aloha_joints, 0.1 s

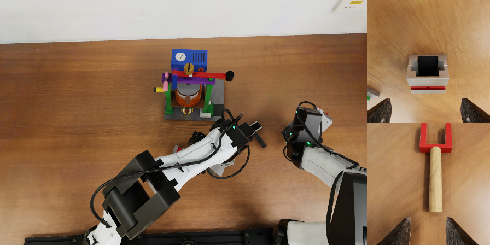R joints -12 90 32 7 24 29, 326 -383 46, 48 -52 -71, -74 -67 -1, 31. L joints -56 123 92 -75 -26 56, 254 9 68, 21 45 -87, -91 42 -1, 65. Camera 70 30 787, 37 -2 -93, -3 -100 1
[-0.972, 2.151, 1.604, -1.313, -0.448, 0.972, 0.65, -0.209, 1.575, 0.566, 0.123, 0.414, 0.505, 0.31]

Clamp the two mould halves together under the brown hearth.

[-0.972, 2.151, 1.604, -1.313, -0.448, 0.972, 0.66, -0.207, 1.567, 0.542, 0.125, 0.435, 0.508, 0.30]
